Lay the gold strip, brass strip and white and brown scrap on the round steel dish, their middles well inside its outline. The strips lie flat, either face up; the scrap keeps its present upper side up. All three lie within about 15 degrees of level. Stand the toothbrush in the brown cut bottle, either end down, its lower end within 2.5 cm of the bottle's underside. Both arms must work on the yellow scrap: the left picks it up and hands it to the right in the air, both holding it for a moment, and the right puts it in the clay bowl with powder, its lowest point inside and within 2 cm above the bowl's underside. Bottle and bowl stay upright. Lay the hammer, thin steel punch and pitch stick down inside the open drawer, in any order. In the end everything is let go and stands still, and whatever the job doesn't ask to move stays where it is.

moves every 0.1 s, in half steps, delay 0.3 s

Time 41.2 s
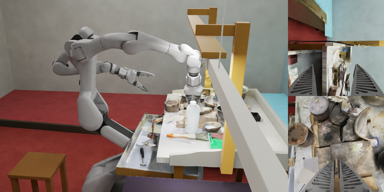C520 R574671652509595528597499474013e484573617 L514664754594534490534406497119e350628757

R499504506
R499504506
R499504506
R499504506
R499502506
R499502506
R499502506502500502486
R499502506502500502486
R499502506
R499500506
R499500506
R499500506
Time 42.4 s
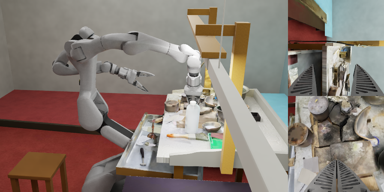C520 R574671652509595529597499474000e484574617 L514664754594534490534406497119e350628757

R499490506
R499478506
R501454506
R504434504
R506452501
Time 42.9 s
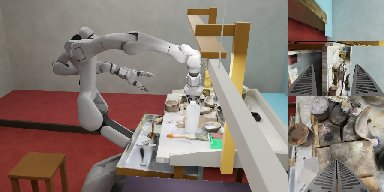C520 R574671652508595529597500474000e484574617 L514664754594534490534406497119e350628757

R506476501
R502490502
R502492502
R502492502
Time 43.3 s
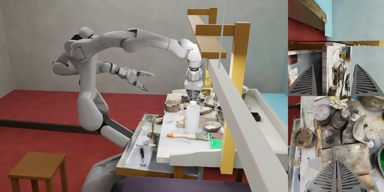C520 R574663653508595529597500475000e484570617 L514664754594534490534406497119e350628757

R502492502
R502494504
hold
hold
hold
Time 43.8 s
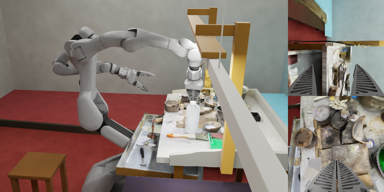C520 R574663653508595529597500474000e484570617 L514664754594534490534406497119e350628757

hold
R501498534502510498500
R501498570502518498500
R500496604502526500500
R502496624502530498500
R499498631500532498500
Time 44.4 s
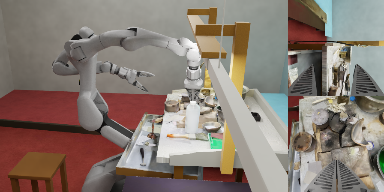C520 R575662658510595530595499469000e484568619 L514664754594534490534406497119e350628757

R498498627500532500500e519518566
R497502615500530500500e519534566
R495516595500528502500
R494528561500518502500
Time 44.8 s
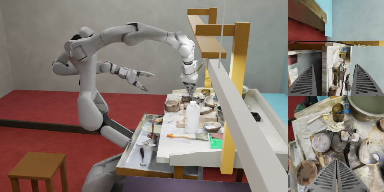C520 R576659684519594530586499449000e486565629 L514664754594534490534406497119e350628757

R495536533500508500500
R499528506
R496516502
R500508498
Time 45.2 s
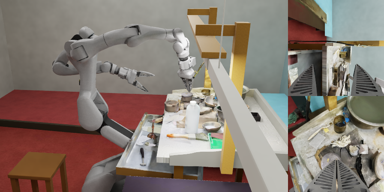C520 R576661702524593527577499436000e488570640 L514664754594534490534406497119e350628757

R500506498
R500506498
R500506500
R500506500
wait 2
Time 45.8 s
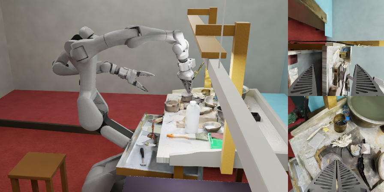C520 R576663702524593527576499435000e488571640 L514664754594534490534406497119e350628757

hold
hold
R500500500500500500515
R500500500500500500515
R500500500500500500513
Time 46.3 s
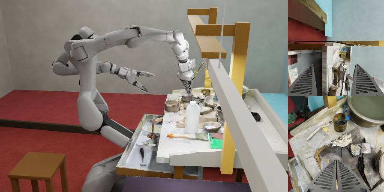C520 R576663702524593527576499435000e488571640 L514664754594534490534406497119e350628757

hold
hold
hold
hold
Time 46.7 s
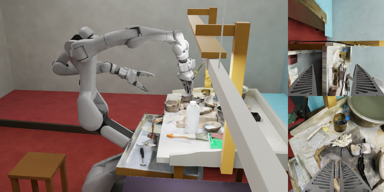C520 R576663702524593527576499435013e488571640 L514664754594534490534406497119e350628757

R497482492498496500500
R492466485496494500500
R494474462486476497500
R491492445476458498500
R488502443472444497500
R486504439470436497500
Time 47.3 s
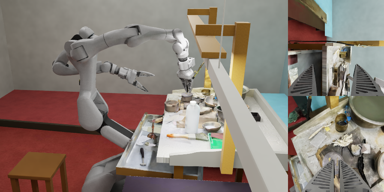C520 R574661700522594526579498439013e488569640 L514664754594534490534406497119e350628757

R485506433468434497500
R489508433468436497500e494486477
R489508431468434497500e493486473
R487512429470436499500
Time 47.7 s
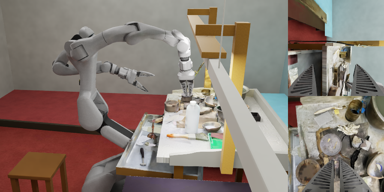C520 R571663686515598513596488476013e487565638 L514664754594534490534406497119e350628757

R487512427470436499500
R489508429468436497500
R491508429468438497500
R493508430470438497500
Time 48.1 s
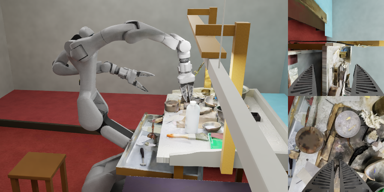C520 R569667672514599497596487526013e485561634 L514664754594534490534406497119e350628757

R494504444476450498500
R494500458482462500500e490484481
R500496476490480499500e494494484
R501494492
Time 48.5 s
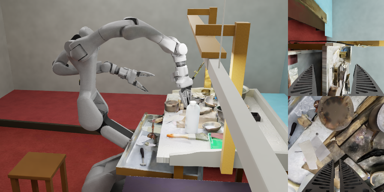C520 R567670658520596483575496566013e483556630 L514664754594534490534406497119e350628757

R506492499
R506492499
R506492497
R506492497
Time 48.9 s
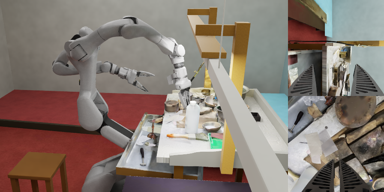C520 R566671654522595480566500575013e482554628 L514664754594534490534406497119e350628757

R504494498
R504496500
hold
hold
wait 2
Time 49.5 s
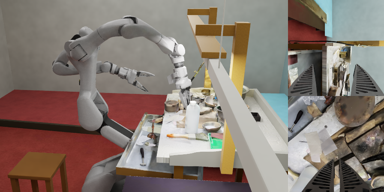C520 R567670654523595479566500575013e482554628 L514664754594534490534406497119e350628757

R498514500
R498528500
R498534498500498500500
R497534494
R503522490
R511514485
R509510489
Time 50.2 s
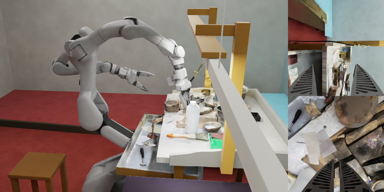C520 R567673654524595480565500576013e482556628 L514664754594534490534406497119e350628757

R501510494
R498510496
R500510496
R500510496
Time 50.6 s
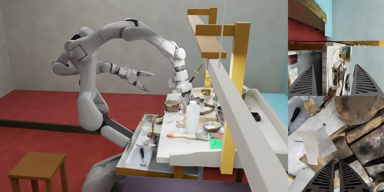C520 R568675653524595480565500576013e483557628 L514664754594534490534406497119e350628757

R500508496
R500506496
R500504496
R500504496
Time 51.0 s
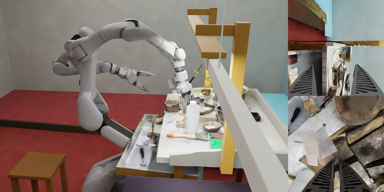C520 R568676653523595480565500576013e483558628 L514664754594534490534406497119e350628757

R500504498
hold
hold
R500502498500500500492
R500502498500500500492
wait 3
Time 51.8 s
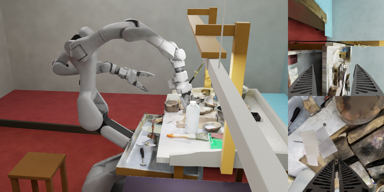C520 R568676653524595480565500576007e483558628 L514664754594534490534406497119e350628757

hold
R500490498
R500478498
R498460500
R500446504
R501440508
R501440506
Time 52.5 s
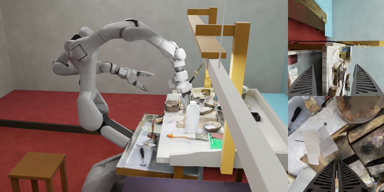C520 R568675652523595479565501576004e483557627 L514664754594534490534406497119e350628757

R503458506
R503478506
R499490508
R499492508
